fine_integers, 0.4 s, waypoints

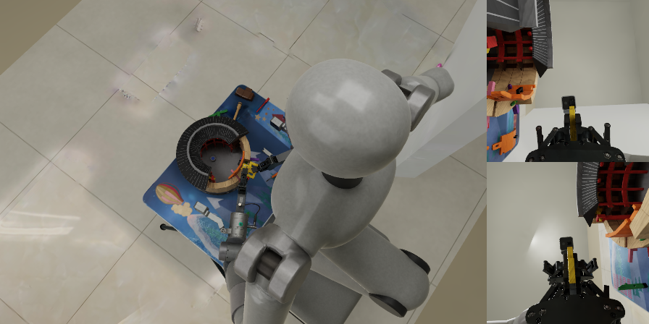R 214 -22 191, 47 88 -6, 1 -7 -100, 7. L 236 5 189, 52 -85 5, 0 7 100, 7. Camera 14 285 1431, 19 -23 -95, -78 -63 0
21425,-2231,19056,-16001,3671,-4109,729,23565,481,18893,14649,4418,4096,726

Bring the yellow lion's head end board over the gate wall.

21120,-2224,18798,-16057,3672,-4064,0,23704,520,19012,14628,4411,4102,1764
